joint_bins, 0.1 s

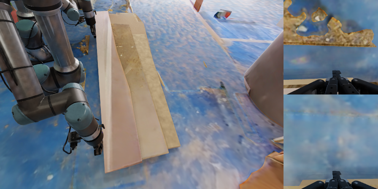R joints -3 -87 137 -142 -83 -74, 149 -621 38, 13 -4 -99, 32 95 0, 0. L joints 81 -84 134 -147 -91 9, 438 288 41, 11 -4 -99, 32 95 0, 0. Camera 127 -884 755, 39 49 -78, 86 -50 11

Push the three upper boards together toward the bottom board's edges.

128 128 128 128 128 128 1 128 129 127 128 128 128 0
